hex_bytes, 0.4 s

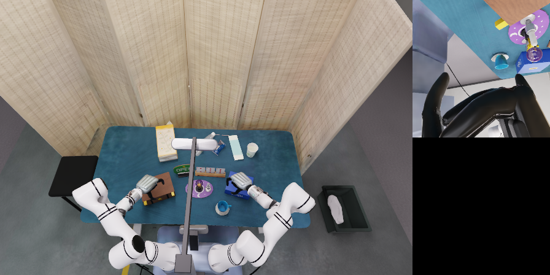R 157 1201 471, -66 71 -27, -46 -8 89, 39, tips -24 99 117, -42 130 139, -43 79 93, -54 79 74, -68 84 61. L -241 1200 455, 67 71 -22, 38 -8 92, 84, tips 38 73 133, 51 150 138, 49 78 87, 63 78 74, 72 83 55. Camera 1402, 2 83 56, 100 -2 0

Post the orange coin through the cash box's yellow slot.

done
